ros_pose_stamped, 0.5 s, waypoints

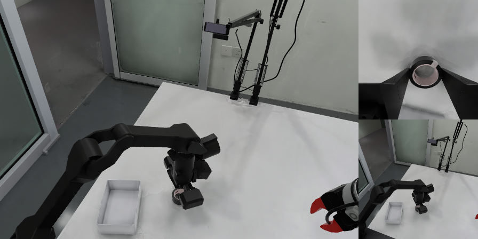R 331 -281 26, -2 2 -100, -76 -65 0, 50. Camera -195 -447 809, 72 25 -65, 35 -94 3
pose: {position: {x: 0.3305, y: -0.2806, z: 0.0262}, orientation: {x: -0.908, y: 0.419, z: 0.013, w: 0.004}}
gripper: {position: 0.0497}

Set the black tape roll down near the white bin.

pose: {position: {x: 0.3275, y: -0.2640, z: 0.0746}, orientation: {x: -0.910, y: 0.415, z: 0.013, w: 0.004}}
gripper: {position: 0.0302}
